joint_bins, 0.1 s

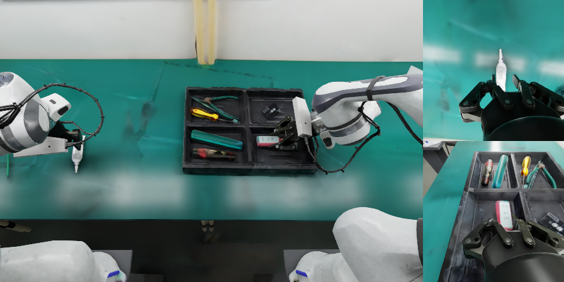R joints -67 40 57 -143 25 154 53, 443 -234 23, 0 70 -71, 100 -1 0, 42. L joints 9 4 10 -153 -2 157 13, 396 472 60, 1 -1 -100, -13 99 -1, 51. Camera 2 -6 847, 47 -1 -88, 0 -100 1

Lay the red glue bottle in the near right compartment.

128 128 128 128 128 128 128 6 128 128 128 128 128 128 128 149
